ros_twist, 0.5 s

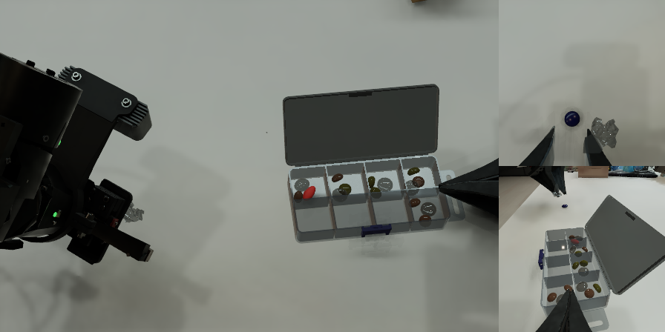R 354 -184 29, 9 97 -23, 100 -9 0, 0. L 333 122 42, 40 -25 -88, -53 -85 0, 26. Camera 5 0 695, 49 -1 -87, -1 -100 0

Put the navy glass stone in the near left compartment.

right_twist: {linear: {x: 0.000, y: 0.000, z: 0.000}, angular: {x: 0.01, y: 0.00, z: 0.00}}
right_gripper: {position: 0.000}
left_twist: {linear: {x: 0.001, y: 0.000, z: 0.000}, angular: {x: -0.01, y: -0.01, z: 0.01}}
left_gripper: {position: 0.027}
